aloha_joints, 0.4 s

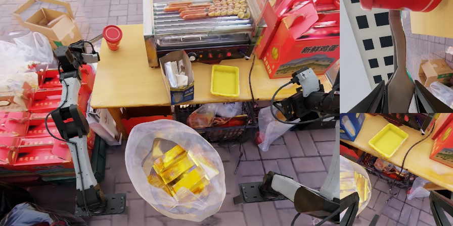R joints -22 67 92 -78 -26 -39, 257 -372 240, 66 21 -72, 40 -91 10, 97. L joints 11 157 145 5 19 99, 743 444 102, 99 -13 -12, -10 13 -99, 40. Camera -87 42 816, 48 -1 -88, -7 -100 -2
[0.199, 2.738, 2.525, 0.095, 0.325, 1.732, 0.41, -0.386, 1.168, 1.598, -1.368, -0.457, -0.684, 0.99]

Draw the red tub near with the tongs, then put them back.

[0.229, 2.807, 2.560, 0.042, 0.657, 1.815, 0.00, -0.386, 1.168, 1.598, -1.367, -0.457, -0.684, 1.00]
